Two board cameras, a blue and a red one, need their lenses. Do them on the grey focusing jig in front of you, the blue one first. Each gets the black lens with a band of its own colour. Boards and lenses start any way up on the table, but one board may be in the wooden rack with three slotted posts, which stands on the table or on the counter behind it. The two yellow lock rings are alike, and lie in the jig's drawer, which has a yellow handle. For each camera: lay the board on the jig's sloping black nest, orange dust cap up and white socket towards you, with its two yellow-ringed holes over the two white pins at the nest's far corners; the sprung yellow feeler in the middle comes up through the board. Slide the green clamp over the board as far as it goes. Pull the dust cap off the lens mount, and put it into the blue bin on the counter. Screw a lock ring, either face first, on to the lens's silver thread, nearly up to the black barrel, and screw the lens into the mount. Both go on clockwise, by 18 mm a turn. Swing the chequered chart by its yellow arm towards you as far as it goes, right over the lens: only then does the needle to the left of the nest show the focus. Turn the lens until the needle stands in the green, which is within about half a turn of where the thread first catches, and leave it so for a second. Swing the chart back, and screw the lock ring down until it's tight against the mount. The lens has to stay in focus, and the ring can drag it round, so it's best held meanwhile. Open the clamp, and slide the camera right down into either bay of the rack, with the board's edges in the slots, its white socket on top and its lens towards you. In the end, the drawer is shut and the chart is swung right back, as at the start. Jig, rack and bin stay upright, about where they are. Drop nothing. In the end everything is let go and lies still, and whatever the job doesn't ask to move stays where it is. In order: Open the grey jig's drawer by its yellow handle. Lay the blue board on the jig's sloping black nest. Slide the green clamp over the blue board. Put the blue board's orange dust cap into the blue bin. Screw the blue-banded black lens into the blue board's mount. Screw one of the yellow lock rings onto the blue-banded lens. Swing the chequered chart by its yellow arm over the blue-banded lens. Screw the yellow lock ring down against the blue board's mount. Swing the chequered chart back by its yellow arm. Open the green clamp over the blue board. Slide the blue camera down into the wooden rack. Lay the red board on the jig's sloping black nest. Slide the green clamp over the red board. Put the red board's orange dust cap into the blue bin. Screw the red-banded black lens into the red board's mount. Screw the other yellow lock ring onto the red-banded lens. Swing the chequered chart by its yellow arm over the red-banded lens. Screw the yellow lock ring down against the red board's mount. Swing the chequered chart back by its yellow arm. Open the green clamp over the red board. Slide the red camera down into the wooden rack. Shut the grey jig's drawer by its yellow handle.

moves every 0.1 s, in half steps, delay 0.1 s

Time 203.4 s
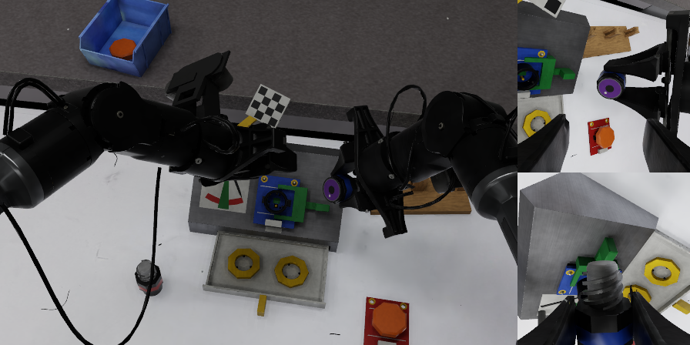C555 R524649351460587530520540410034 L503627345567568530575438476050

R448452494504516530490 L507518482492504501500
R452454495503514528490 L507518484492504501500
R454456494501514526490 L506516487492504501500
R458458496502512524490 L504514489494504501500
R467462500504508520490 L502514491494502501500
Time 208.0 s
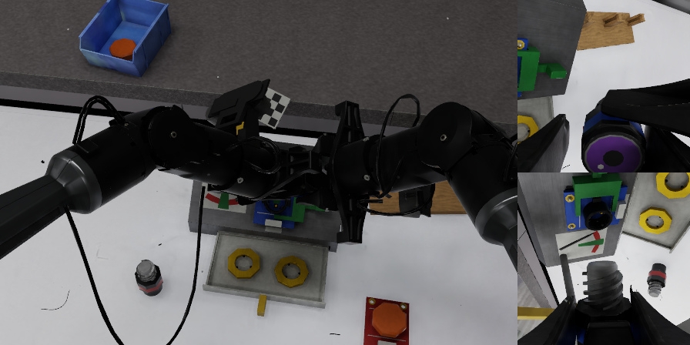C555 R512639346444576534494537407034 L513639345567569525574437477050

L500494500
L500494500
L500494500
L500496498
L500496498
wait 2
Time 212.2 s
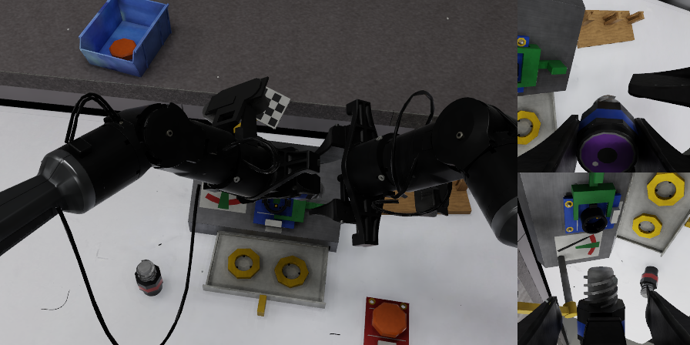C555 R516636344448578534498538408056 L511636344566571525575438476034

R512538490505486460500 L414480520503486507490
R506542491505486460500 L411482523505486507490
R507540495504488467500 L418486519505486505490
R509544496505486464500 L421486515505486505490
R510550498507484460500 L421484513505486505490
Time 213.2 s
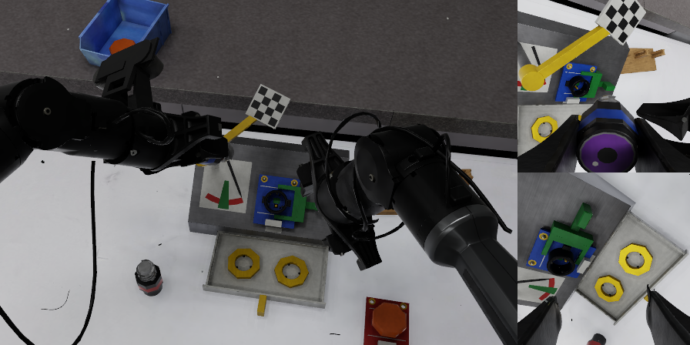C555 R517648340481592534540539417057 L485624348559570540580443481034

R507540515518476454500 L495516505
R503538518520474454500 L495516507
R499536518520472456500 L495516507
R495536519522470457500 L497514507
R492536520522468457500 L499512504
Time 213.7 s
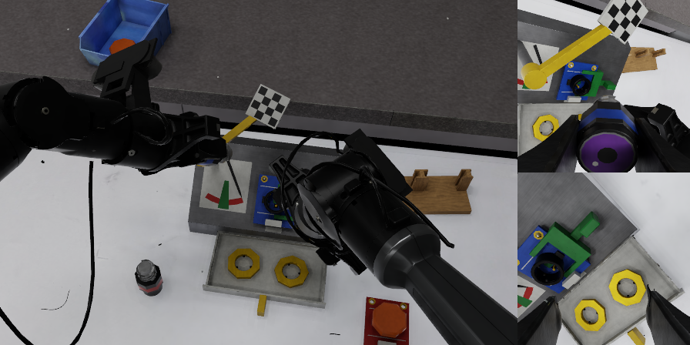C555 R515654341496591541560534428057 L484624348559570540580443482034

R485536519523464459500 L499512504
R479536518521462461500 L499510504
R474536513521460461500 L501506504
R469534510522460463500
R465534507522458463500
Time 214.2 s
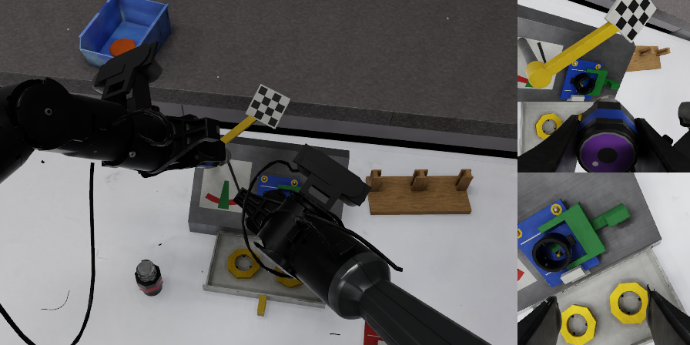C555 R509661341504585552583526450057 L484626348558572539581444483034

R462532503520456466500
R457532500518454468500
R457532496517454470500
R471522499514466475500
R477520498512470477500
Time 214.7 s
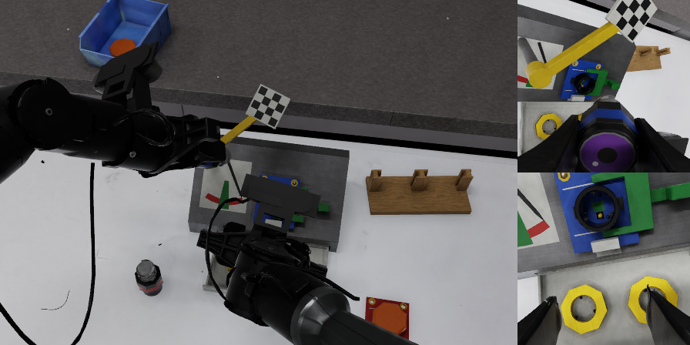C555 R499668339501580560596516477057 L484626348558572539581444483034

R483520497510474480500
R483520495510474480500
R485520495509476482500
R491512498509482484500
R498512498507486484500
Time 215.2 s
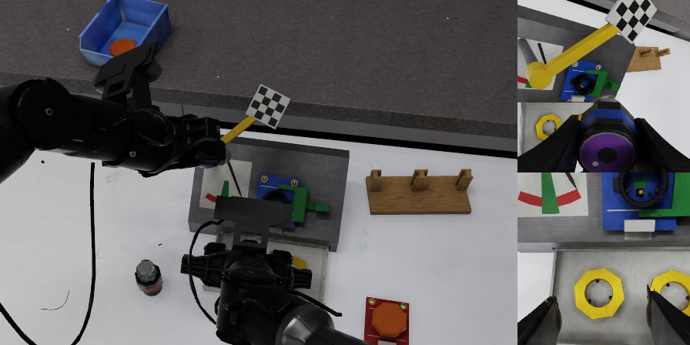C555 R494671337497578562599511491057 L484626348558571539581444483034

R502512498506490487500
R502514498505490485500
R501516496503490485500
R501516496505490485500
R504512499506490487500
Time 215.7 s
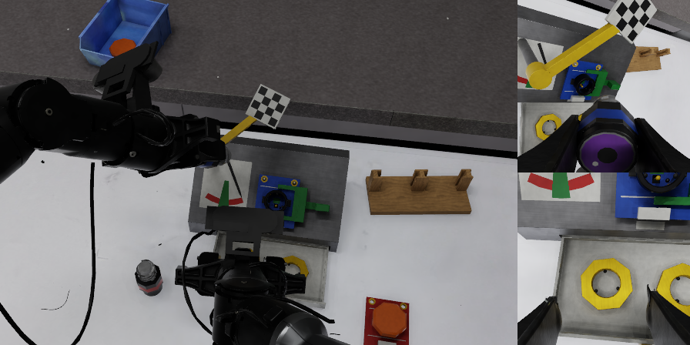C555 R492674335496578562600509496057 L484626348558571539581444483034

R507508503506492489500
R509504506506494489500
R511502506506496489500
R511502506506496489500
R511502506506496489500
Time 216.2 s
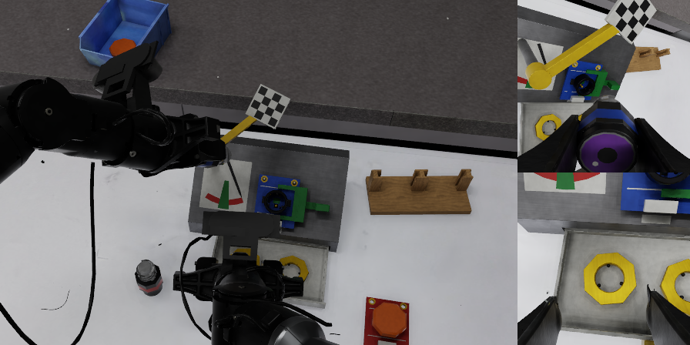C555 R491675334495578562600508498057 L484626348558571539581444483034

R509502506504496489500
R507502505503496493500
R505500503503498495500
R504498501
hold
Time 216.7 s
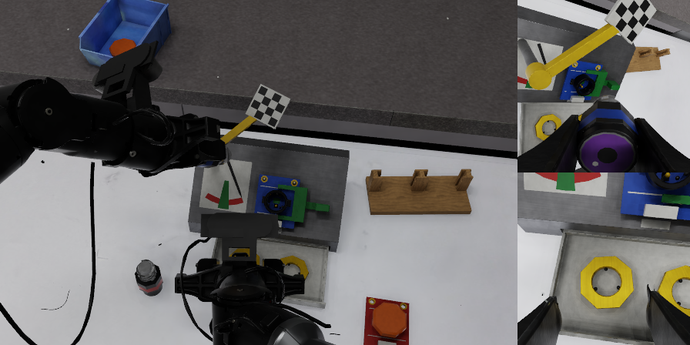C555 R492675335496577564600505501057 L484626348558571539581444483034

hold
hold
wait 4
R501504516502496500500
R500510531506492499500
R498520535504494499500
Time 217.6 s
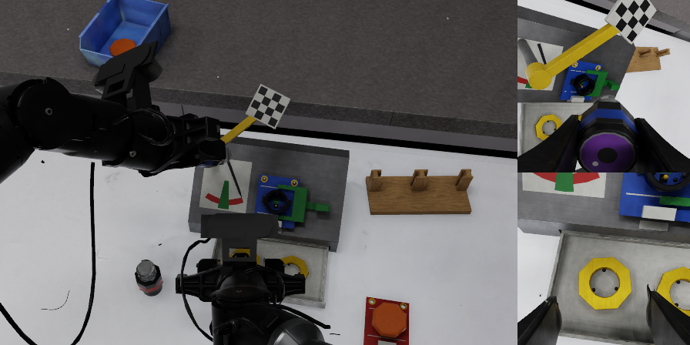C555 R492675336496577564600504501057 L484626348558571539581444483034

R498524535
R496520531
R495514525
R494508522
R495506519501500504500
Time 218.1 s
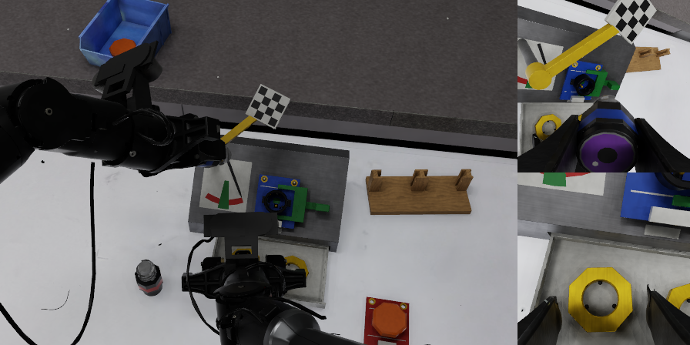C555 R493681339496577564600502504057 L484626348558571539581444483034

R495508519
R495508517501502504500
R497506515
R497500515
R496498513
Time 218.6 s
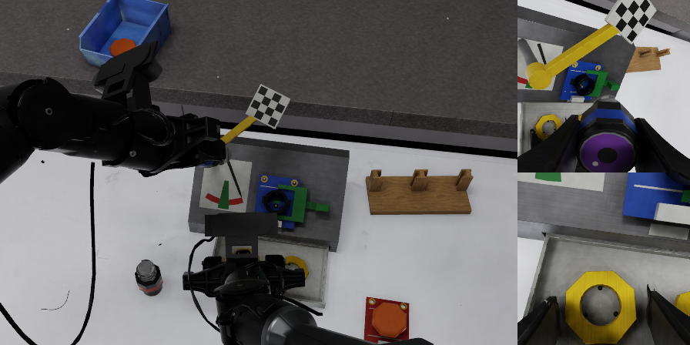C555 R493684341497577564600502503057 L484626348558571539581444483034

R498498511
R498498509
R498498509
R498498509
R497498507
R499498504
hold
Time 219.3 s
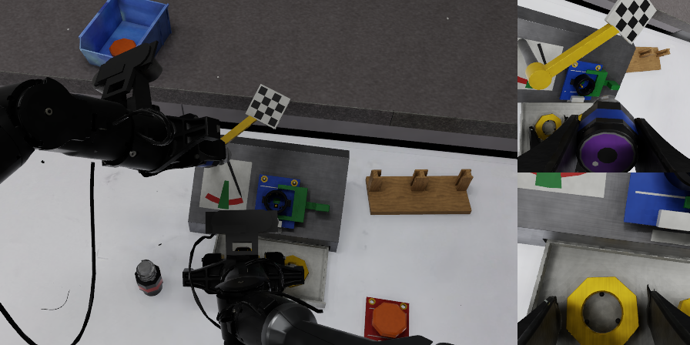C555 R493684342496577564600503503057 L484626348558571539581444483034

hold
hold
R500498500500500498460
R500498500500500500460
R500500500500500500460
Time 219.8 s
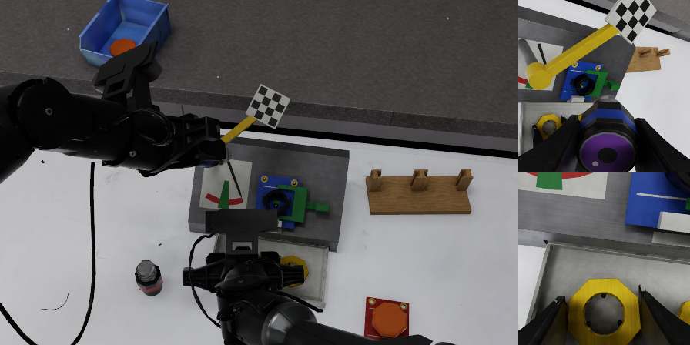C555 R492684342496577564600503503046 L484626348558571539581444483034

R500500500500502500460
R500498500500502500460
L500508478489502494490
L502516455479502488490
L496516425472506481490
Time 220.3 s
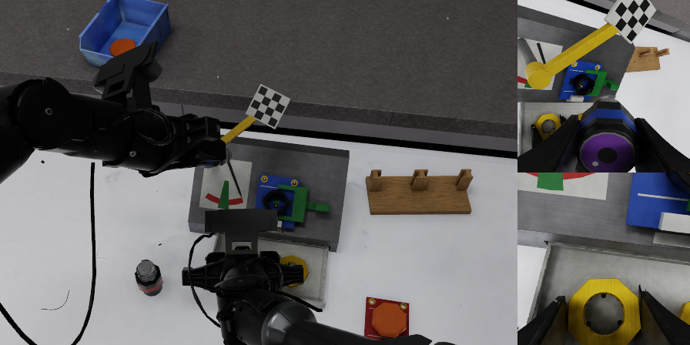C555 R492684342496577564600503503046 L484626347559571538580442484034

L492510404469508477490
L492502412474508479490
R503492495496502501490 L491496410477508478490
R504486491494504501490 L490494404477510476490
R506480489492504500490 L492494402477510476490
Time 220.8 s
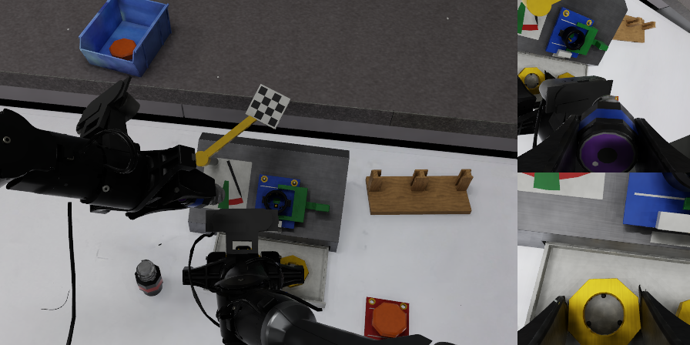C555 R493684342497577563600503501046 L481627334568567528571430493034

R517474481491510504490 L495490397476510472490
R524464477487516508490 L498484394475512466490
R519468484492512510490 L503490420479510473490
R533478471486518511490 L511484431480512467490
R545486457481524516490 L516478436478510461490
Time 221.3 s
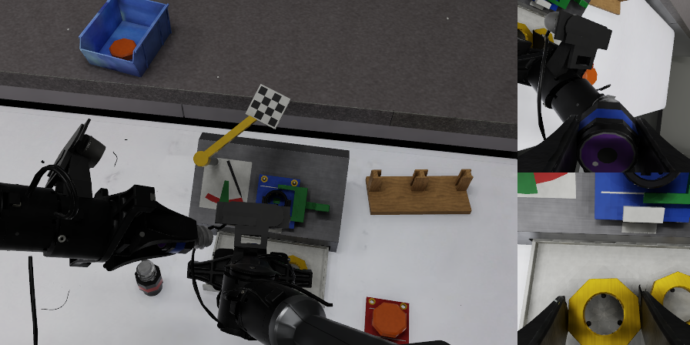C555 R496679339500582558599506492046 L479624319579557523559419498034

R552488441475530519490 L517472438477510455490
R553488433473532521490 L517466440477510451490
R546488428472530522490 L512472447480510457490
R539490426472528524490 L507480452485510462490
R530490423471526528490 L507486460487512472490
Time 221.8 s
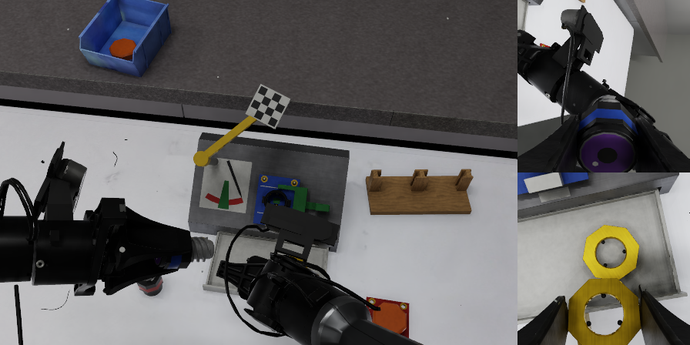C555 R506675327501590543594514468046 L479620313589539522539408505034

R526490420471526528490 L510488466488514480490
R517490417469526530490 L513490469489514486490
R510490415469526532490 L514492467489516486490
R500490414470524534490 L514492469489516486490
R494488416470524536490 L513492469490516488490
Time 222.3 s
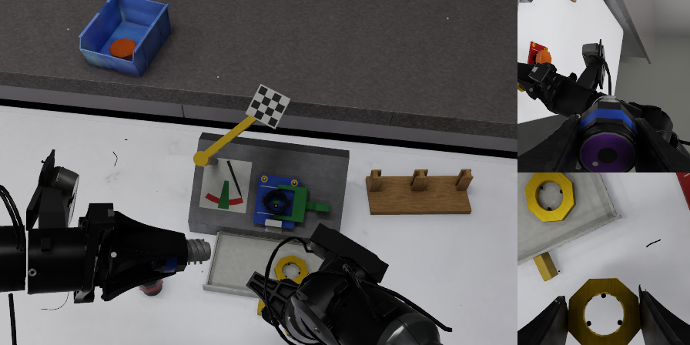C555 R511670313492596527583521449046 L479620312591535523535406506034

R487486419473522540490 L511492471490514490490
R481482420473522542490 L510496478492512491490
R475478423473522542490 L507500484493508495490
R470476426472522544490 L504502491495506497490
R467472431474522546490 L501502496
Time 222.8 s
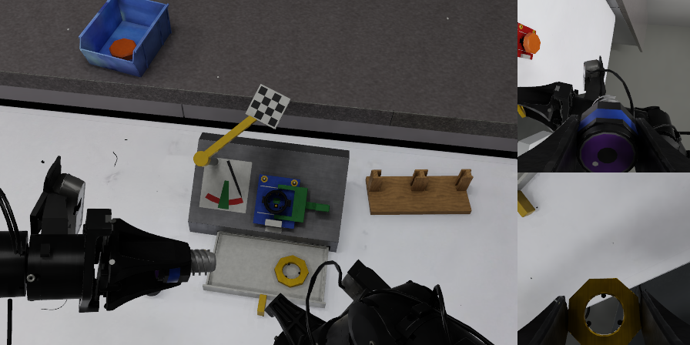C555 R509662295469594512567531432046 L480618309594531517530405508034

R463468434474520548490
R459462443477520549490
R456456449477520549490
R455450464479520551490
R454446474479520553490
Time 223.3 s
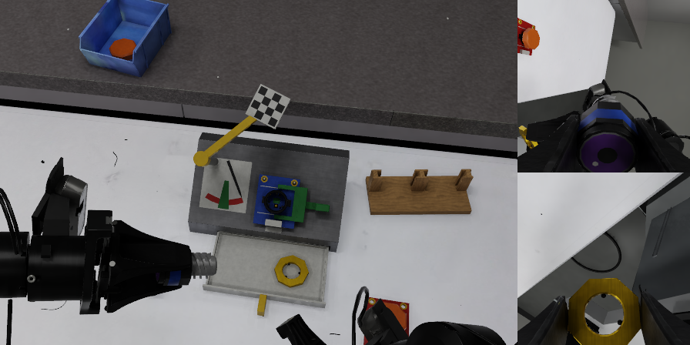C555 R503651283443582506548539422046 L480619308594531515530405508034

R454440492484520554490
R454434505484518556490
R458432526490518553490
R463434542491516551490
R468442557492516544490
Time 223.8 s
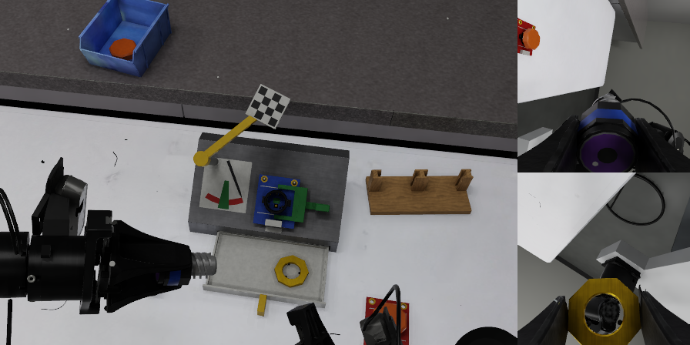C555 R497637283421561510527549417046 L480619308594531515530405508034

R471444571494516542490
R475450582495516540490
R478452588495516540490
R484454588495516540490
R488458586495516538490
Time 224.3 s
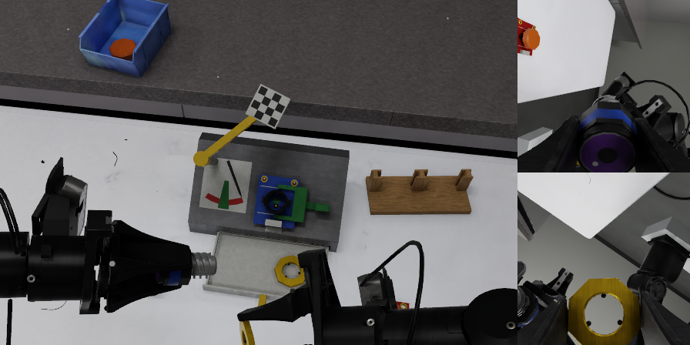C555 R494628294413545517512555417046 L480619308594531515530405508034

R490468567494512532490
R493474558495512527490
R494478554495510525490
R494480554495510525490
R494484544494508523490
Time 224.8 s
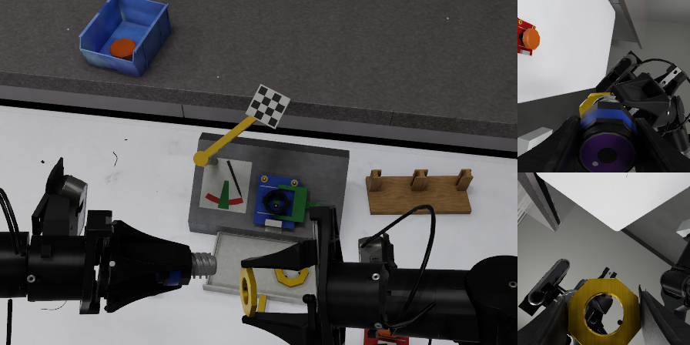C555 R495623306409534524500558419046 L480619308594531515530405508034

R484486532492508520490
R476486523491506518490
R473488521491506516490
R473488519491506516490
R474488515489504516490
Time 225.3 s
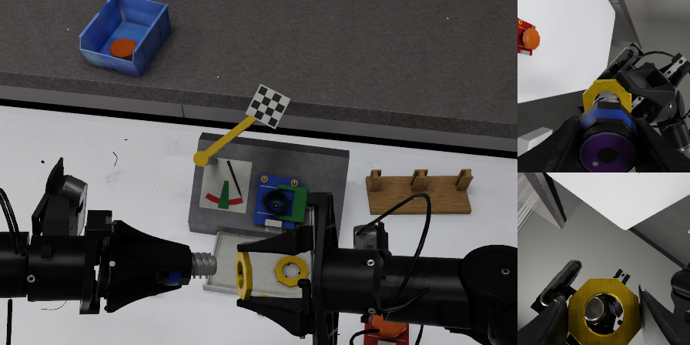C555 R493622309409532526498559419046 L480619308594531515530405508034

R474488513489504516490
R476488513489504516490
R481490516489506516490
R487492517489506516490
R489492518491506516490
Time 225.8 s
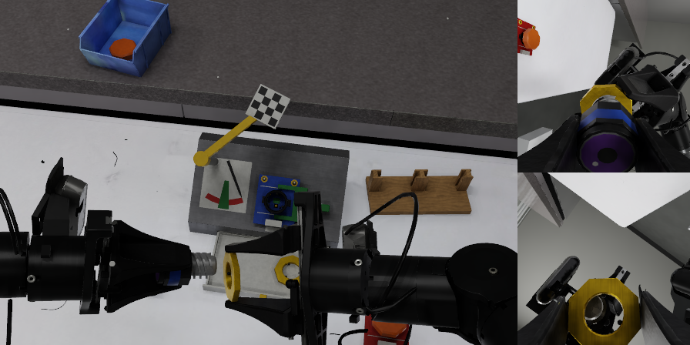C555 R491621308408532524499559419046 L480619308594531515530405508034

R489492518491506516490
R489492518491506516490
R490492514492506514490
R494490509496504511490
R497490505497502507490
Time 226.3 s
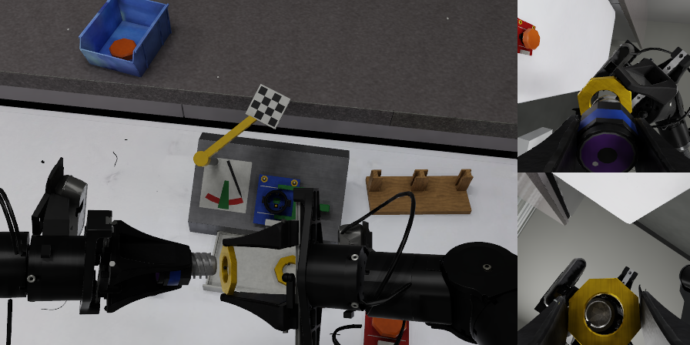C555 R490621310408529525495556417046 L480619308594531515530405508034

R498494500
hold
hold
R494496499498500502490
R489496498499500504490
R487496498
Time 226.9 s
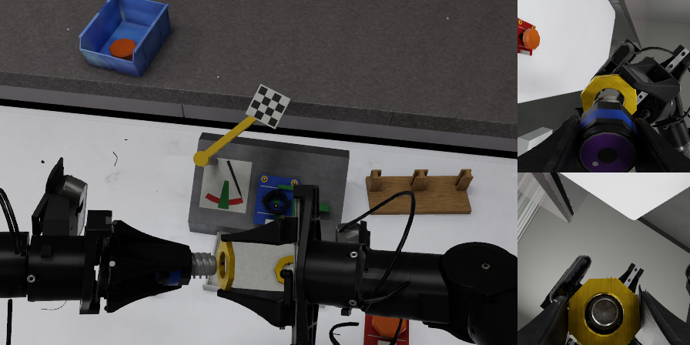C555 R489620311407527526493555417046 L480619308594531515530405508034

R490498500
R490500500
R492500500
R492498500
R492498500
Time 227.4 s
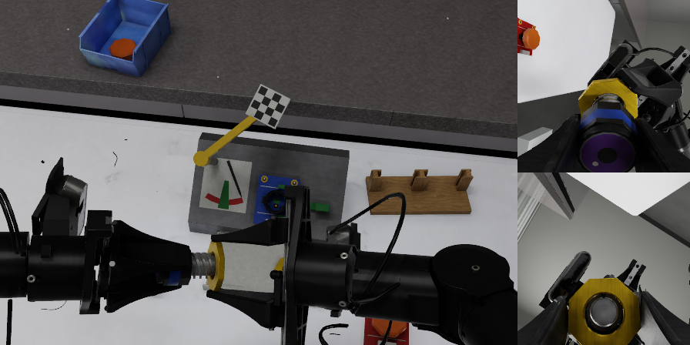C555 R487620310407526526492554416046 L480619308594531515530405508034

R492496500 L500500500483496497490
R492496500 L500500500469490496490
R492496500 L502500500454488494490
R492496500 L502500500450486493490
R492496500 L500500500450486493490
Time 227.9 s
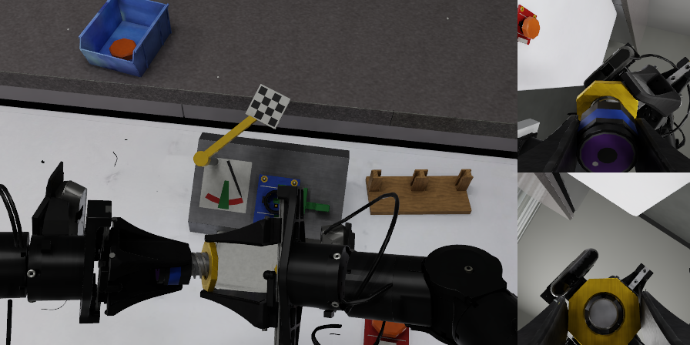C555 R485619310407526526492555417046 L480619308594531515526407525034

R489496496 L502500498450486493490
R489494494 L502500498467492496490
R491494494 L501500496481496497490
R490494492 L503498493
R490494492 L503498493
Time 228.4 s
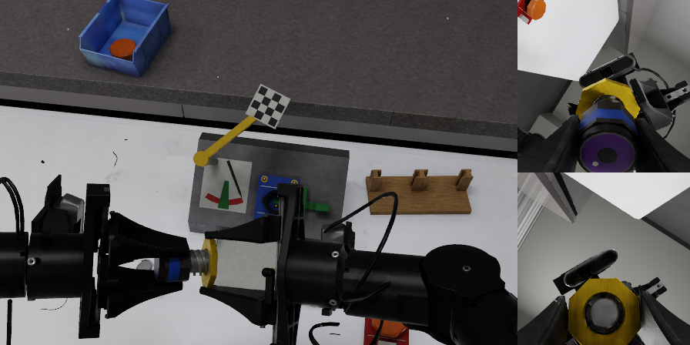C555 R485620311408526528491555417046 L480619308594531515520415548034

R490494492 L503498493
R490494492 L503500493
R490494492 L503500493
R492494491 L503498493
R492494491 L503498493
R492494491 L503498493
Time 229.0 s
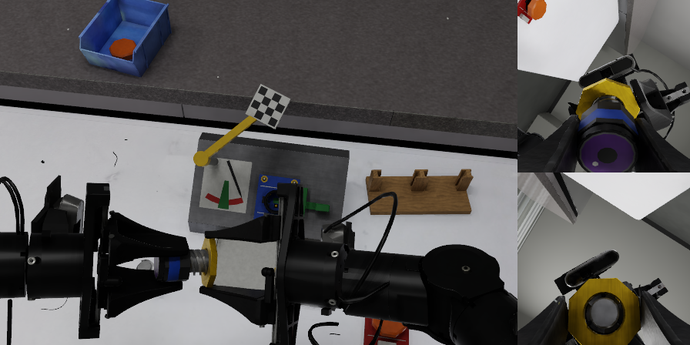C555 R485620311408527528490554417046 L480619309594531515520415550034

R492494491 L503498493
R492494491 L503498493
R492494491 L503498493
R492494491502494502490 L503500495542514506490
R494494491502492502490 L501498496584524513490
R492494491502492502490 L501498496617532519490
R492494491502492500490 L503498495628536521490
R495494493502494500490 L504496497632538520490
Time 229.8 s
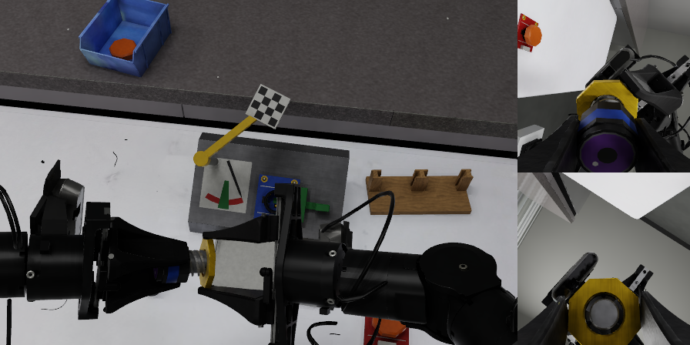C555 R484620311407527527492554417046 L480619309594531517530405509034

R497492493 L504496497632538520490
R497492493 L505494495632538520490
R499492492 L505496495632538520490
R499492494500498500490 L505494495632538520490
R499492494 L506494497634538520490
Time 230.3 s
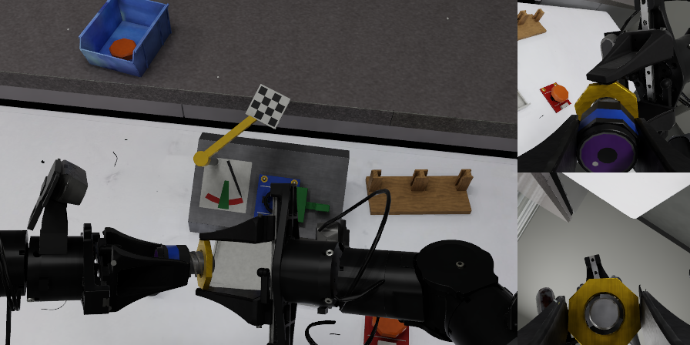C555 R484620311407527526493555417046 L480618309594530519534434433034

R499492494 L504494497634538520490
R499494494 L504494497634538520490
R499494496 L504494497592526513490
R499494496 L504494497550516507490
R500496498 L502494498517506503490
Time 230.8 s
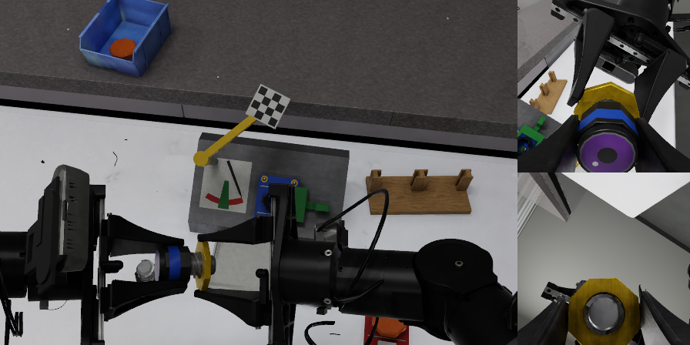C555 R484620310407527525494555416046 L481617308595526518514516402034

L502496500508504500490
L502496500
hold
hold
hold
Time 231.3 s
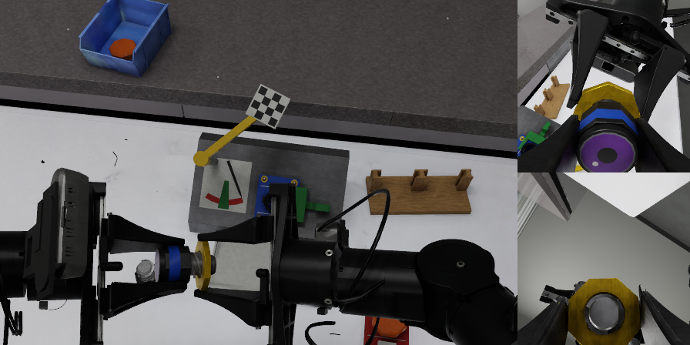C555 R484619310407527525493555417046 L481617308595526517512521403034

hold
hold
R500502500500502500521
R500502500500502500521
R500502500500502500518
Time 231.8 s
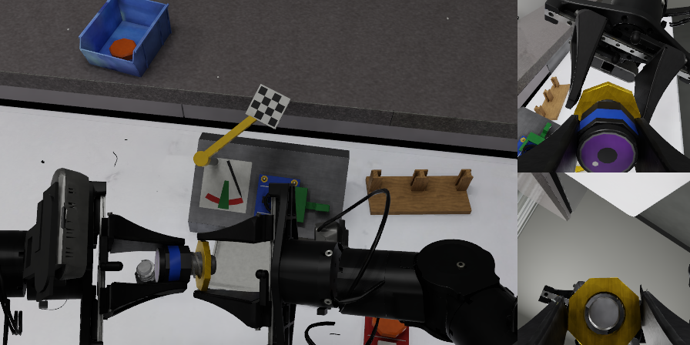C555 R483618309407527524494555417055 L481617308595526516511522403034

R510508512500506498500 L499500504
R515510517499508496500 L497500507
R514510518499508496500 L497500507
R511510514500506498500 L497500505
R508506511 L497500505
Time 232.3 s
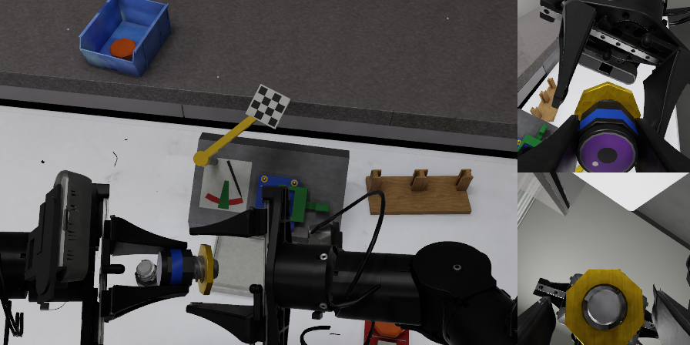C555 R482617308406526523495555417065 L481617307595526515510522403034

R507504505498502502500 L497500505
R505504503 L497500505458486496490
R502504500 L497500505419476489490
R499506496 L499500504385468483490
R499508496 L499500504377464483490
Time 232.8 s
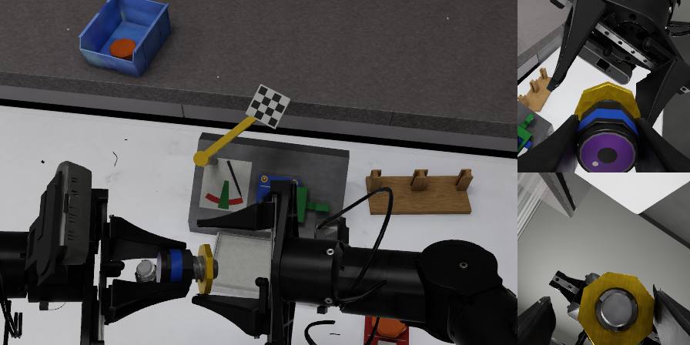C555 R483617310407525526492556418065 L481617307595527516517497402034

R499508496 L499500504372464481490
R499506496 L497500507372462481490
R497504496 L499500504370464482490
R498504498 L499502504370464482490
L499504504372464481490
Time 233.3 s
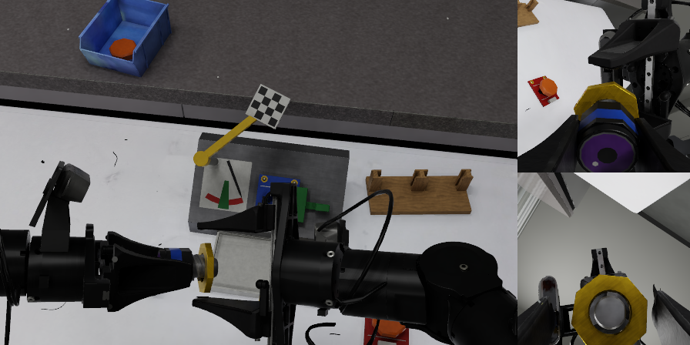C555 R484617310407525525492555417065 L481617308594529515533422447034

L497504505372464481490
L499506504371464484490
L498508502371464484490
L498508502371464484490
L496510501371464484490
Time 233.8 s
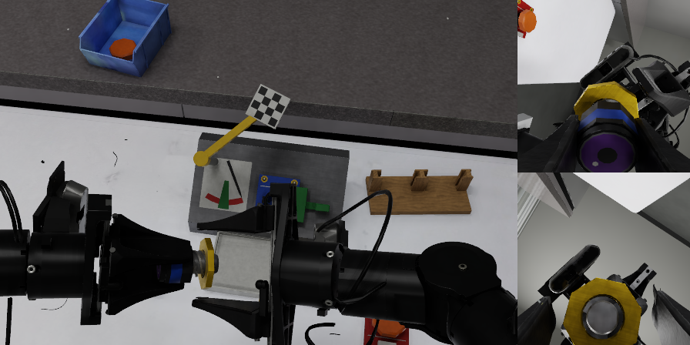C555 R483618310407525525492555417065 L481617308595530514523409535034

L498510498371464484490
L498510498371466484490
L497510496373466483490
R500502500 L499508494373466483490
L499508492413478490490
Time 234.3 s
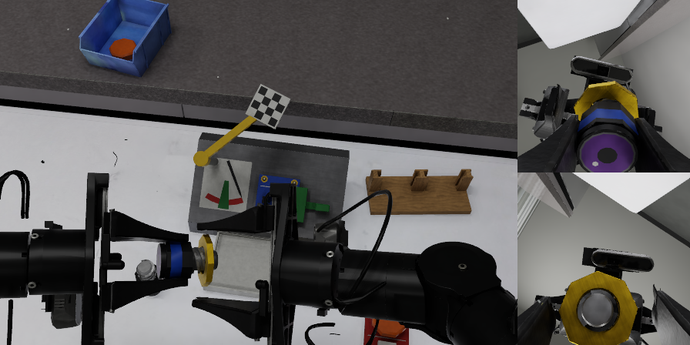C555 R483618310407525525492555417065 L481618308595529512497471596034

L499506492453488497490
L499504492486498501490
L499504492
R500500500500500500460 L499502492
R500500500500500500460 L499502492
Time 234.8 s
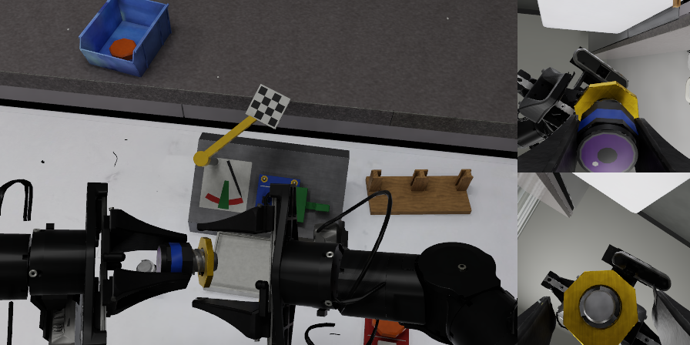C555 R483618310407525525492555417058 L481619307595529511488499599034

R500500500500500500460 L499502492
R500500500500500500460 L499500496
R500500500500500498460
R500502502500500498460
hold
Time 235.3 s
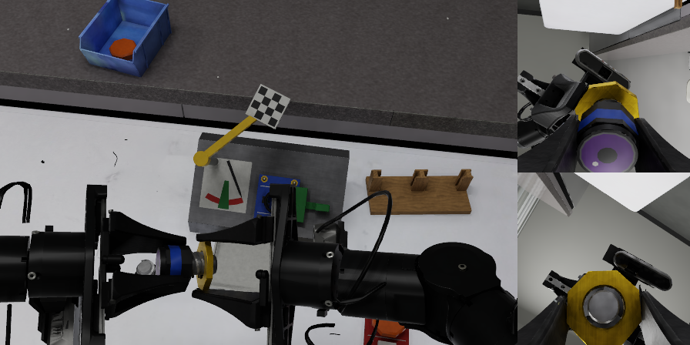C555 R483618310406525525492555417046 L481619307595529511489499599034

hold
R498500500 L500500500538510505490
L500500500576518512490
R496498501 L500500500607526516490
R496498503 L498500502615530517490
R496496503 L501498504619532518490
R499496504 L501498504619532516490
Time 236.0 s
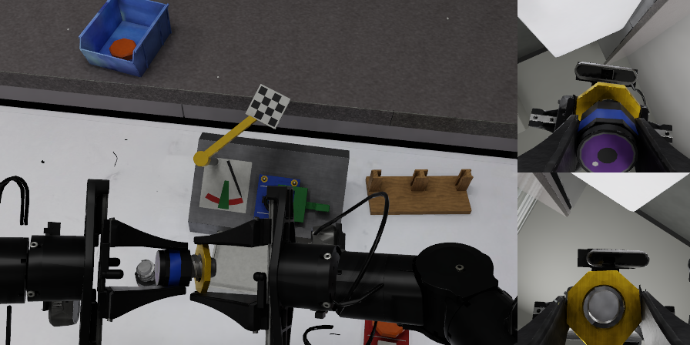C555 R483618309406525524493554416046 L480619307594531512506447585034

R499496504 L499498506619530516490
R497494507 L499496506619530516490
R497496505 L501498506617532517490
R497496505 L501498506617532517490
R499496504 L501496506619532516490
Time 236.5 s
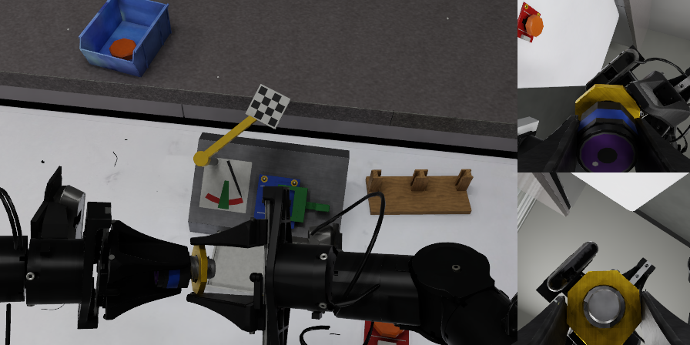C555 R482618309406526524494554416046 L480619307594532515527407525034

R499494504 L501496506619532516490
R499494504 L503494506619534516490
R499494504 L503494506619534516490
R498494502 L503494506619534516490
R498496502 L503496504619534516490
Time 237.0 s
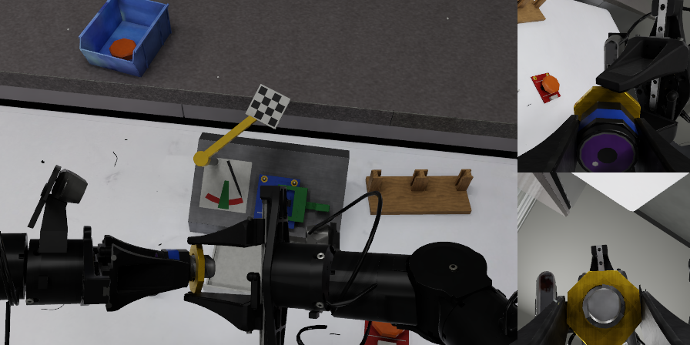C555 R481618309406526524494554416046 L480618308594530518534430438034

R498496502 L503496504619534516490
R498496500 L505496503619534518490
R498496502 L505494503583524511490
L505494503546514506490
L503494504516506501490
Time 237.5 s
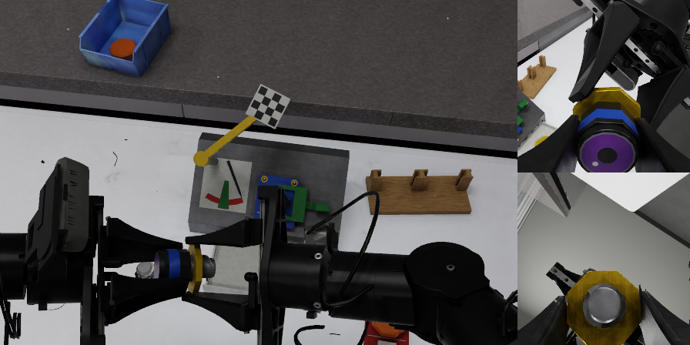C555 R481618309406526524494554416046 L481618308594528518521493402034

L502494502506504499490
L502494502
L502494502
L502496502
L502498502
